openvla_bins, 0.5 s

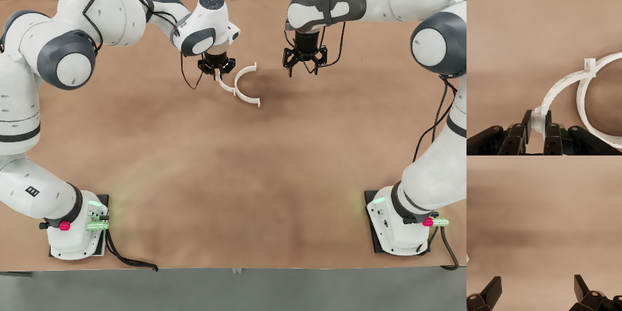R 250 -289 1188, 7 68 73, 100 -9 -1, 88. L -57 -294 1233, 2 36 93, 100 -4 0, 19. Camera 1103, -1 -39 -92

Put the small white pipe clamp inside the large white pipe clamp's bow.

134 129 127 128 129 127 254 167 126 130 127 130 132 0
